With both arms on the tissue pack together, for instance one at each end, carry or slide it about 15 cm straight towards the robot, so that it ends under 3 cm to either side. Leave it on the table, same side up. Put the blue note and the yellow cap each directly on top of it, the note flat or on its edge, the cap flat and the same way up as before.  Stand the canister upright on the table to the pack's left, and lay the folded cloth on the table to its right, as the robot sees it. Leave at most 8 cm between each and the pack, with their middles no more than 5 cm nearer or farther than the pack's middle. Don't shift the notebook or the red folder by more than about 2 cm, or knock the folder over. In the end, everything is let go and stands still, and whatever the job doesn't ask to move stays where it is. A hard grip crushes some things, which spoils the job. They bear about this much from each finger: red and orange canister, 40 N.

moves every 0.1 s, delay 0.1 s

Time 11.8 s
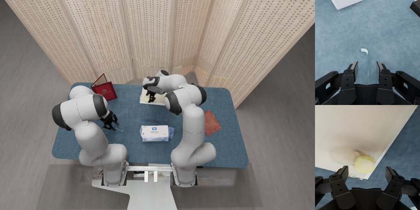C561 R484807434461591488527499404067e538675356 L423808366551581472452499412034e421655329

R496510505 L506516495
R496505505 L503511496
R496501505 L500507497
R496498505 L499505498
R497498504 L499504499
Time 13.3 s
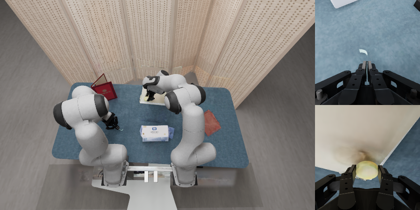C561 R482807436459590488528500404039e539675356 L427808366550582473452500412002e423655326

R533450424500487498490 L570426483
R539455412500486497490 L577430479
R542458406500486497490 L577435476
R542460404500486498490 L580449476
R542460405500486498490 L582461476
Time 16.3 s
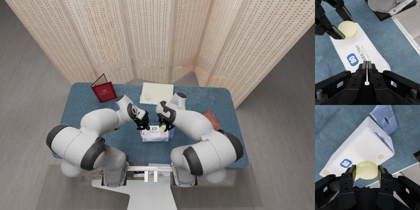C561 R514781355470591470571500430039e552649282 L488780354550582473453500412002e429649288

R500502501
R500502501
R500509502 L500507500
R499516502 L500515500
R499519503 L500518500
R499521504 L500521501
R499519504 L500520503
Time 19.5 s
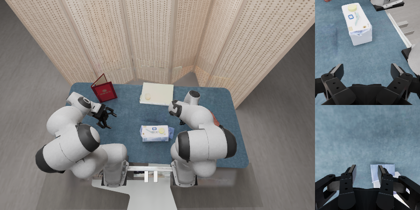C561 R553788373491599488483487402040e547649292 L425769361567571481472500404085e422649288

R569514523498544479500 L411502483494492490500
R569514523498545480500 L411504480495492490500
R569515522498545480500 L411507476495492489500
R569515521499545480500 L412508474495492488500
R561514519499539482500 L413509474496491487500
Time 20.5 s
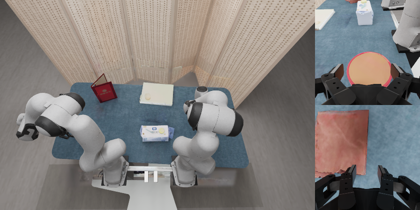C561 R590798385516597483413506452040e561651317 L359777348584555503502503400085e394665329

R512495497498503496500 L456541487499491486500
R512495497498503496500 L467548490499492487500
R511495497498502496500 L483556494499493488500
R508496498499501497500 L494560497499493488500
R504498499 L502551499500494489500
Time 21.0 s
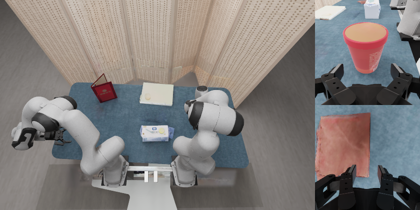C561 R593797384519596481412508454040e562651318 L348797344588546513514501401085e376684338

L504542500500496492500
L501524500500497495500
L497508500500498497500
L495497500
L494492500
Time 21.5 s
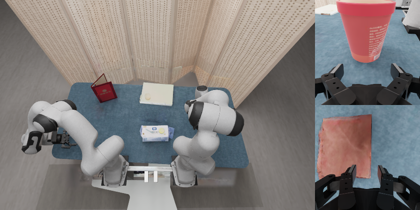C561 R593797384520596481412509454040e562651318 L351810344590541516517500401085e370695340

L495491500
L496492499
L498492499
L500492499
L502492500
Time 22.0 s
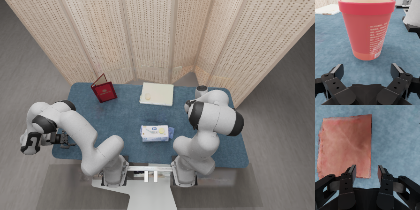C561 R593797384520596481412509454040e562651318 L349809344590541517518501402085e369695339

L502493500
L502495500
L502497500
L501498500
hold
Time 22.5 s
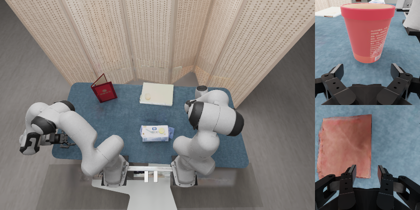C561 R593797384520596481412509454040e562651318 L349807345590539517519500402085e369694338

hold
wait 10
R503511497 L511506502
R505523493500499500500 L520511504
R508536490500498501500 L530517507
R508546490 L537521511
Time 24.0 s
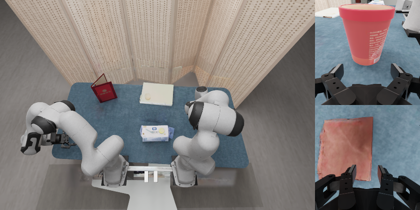C561 R594798383522596481413510452040e562651319 L352808344591538517519499402085e369694339

R505544493500500503500 L536518512
R502538498500501503500 L533512512502500503500
R500530502501502503500 L527506510503499504500
R501524505501502502500 L522503509503499504500
R502518508 L518502508503498504500
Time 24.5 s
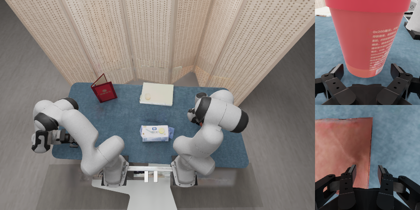C561 R596809378522596480414509450040e570654325 L365813347592536514517497401085e373692342

R502513509 L516502508503498504500
R501511510 L516502507503498504500
R500509509 L516503507503499504500
R500509509501501502460 L511503506503499504500
R499508509501501502460 L506503506503499504500
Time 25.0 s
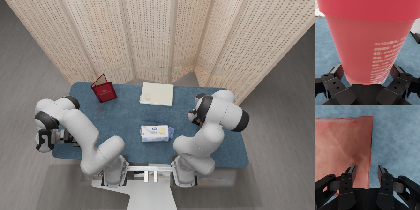C561 R596811378521596481414509451036e572655326 L371813348592536515517497402085e375689343

R499508508501501501463 L502503505503499504500
R499506505501501501472 L500504504503499504500
R496499501500501501481 L499504504503499504500
R493492498500500500489 L499504504503499504500
R489488496500500500491 L499503504503499503460
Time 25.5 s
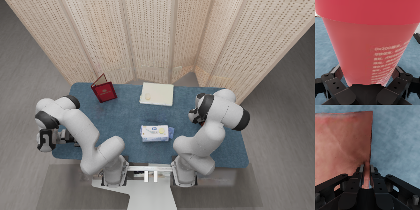C561 R597812380520596481413509452009e573656328 L372813348591538515517498402085e376688343

R484484494500501500491 L500502503502499502460
R476482490499504502491 L505492503501499501460
R469481485499506503491 L510483503500500501460
R464482479498508503491 L527477504500500500460
R461483475497509503491 L542474505500500500460
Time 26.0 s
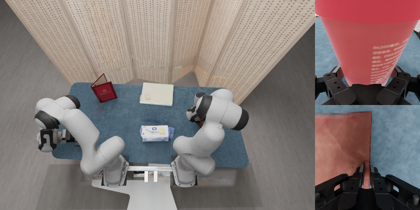C561 R590811380516597481410506457009e571655327 L373812349590539517518500402079e378685342

R459485472496509503491 L560477505499500500460
R459486471496510503491 L573483506499499500460
R460487471497510503491 L582488507498499500460
R461488471497511503491 L586491507498499499460
R461488470497511503491 L586492507498499500460
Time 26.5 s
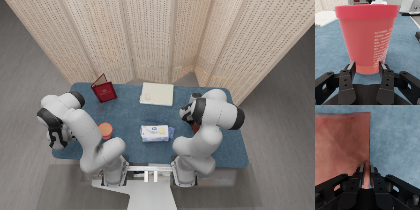C561 R574810375505597477404498471009e564653324 L399807352591539517517501402033e390673341

R461489470497511503491 L584493507498499500467
R461489470497511503491 L582494507498499500476
R462490470497511503491 L580495507499499500485
R465490471497510503491 L579496508499499501494
R467491472497509503491 L578498508
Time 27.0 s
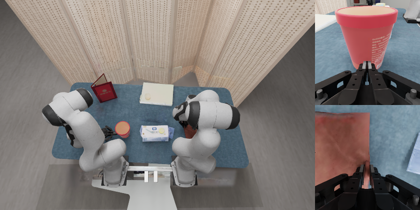C561 R560810370496597475401492485009e559652322 L428807355591539517518500402001e401666339

R474491475498507502491 L565499507
R481491478498506501491 L552499506
R490491482499503500491 L529499505
R496491485 L511498506
R499491486 L500498507
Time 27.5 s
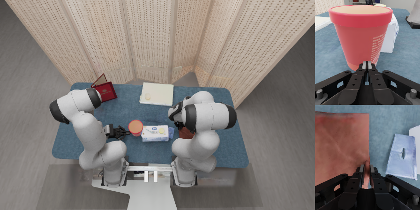C561 R551810366490596474401489494009e555651320 L451807355590540516518499402001e410663340

R500492487 L497497508
R500492487 L498497508
R501492490 L498498508
R503493494 L498498507
R503494499 L498498506
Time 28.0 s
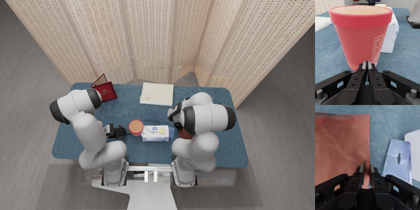C561 R550809362491596473401489495009e553650317 L451807356590540517519500402001e411663340

R502496501 L499499505
R501499502 L499499503
R500501502 L500500502
R499502501
R499502501
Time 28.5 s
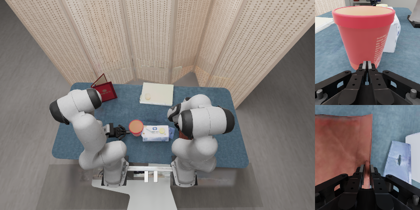C561 R551807362492596474401490494009e551650314 L450806357590540517519501402001e411663339

R499502501
R499502501
R499502501
R499502501
R499502501
R499502501
R499502502
R499501502
R500501503
R500500503
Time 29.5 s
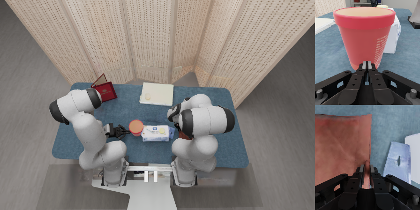C561 R550808362491596473401489494009e552650315 L450806357590540518519500402001e410663340

R501500503
R501500502
hold
hold
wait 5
R495505499 L499502502500503500540
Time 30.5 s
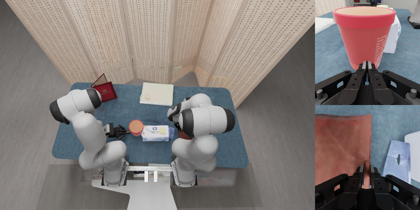C561 R550808363491596473401489494009e552650316 L450807357590539517519500402001e410663340

R489509499500501500491 L499505504500505500540
R484512498 L499507505500508500540
R479514497500502499491 L499509505500509500540
R482511498 L498511505500510500540
R486507498 L499512504499510500540
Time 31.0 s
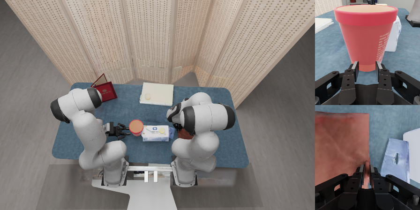C561 R548810363490596474401488495009e554651319 L450808359591539513514501401036e410665342

R492503499 L499512504499510500540
R495501500 L501511504499510500536
R496500500 L505510503499509500527
R496500500 L509510502499507500518
R496500500500500499514 L515509500499505500509
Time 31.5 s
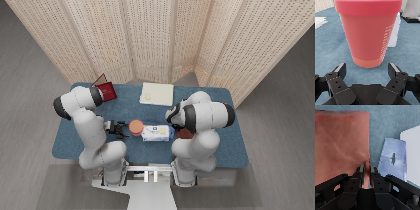C561 R546812362490596474401489496009e554651321 L451811361592539504504501400084e410668347

R497499500500500499514 L520508499499504500500
R500488502500500499514 L523507500
R504477505500500500506 L524507500
R510462512 L522506500
R514448518 L520506499
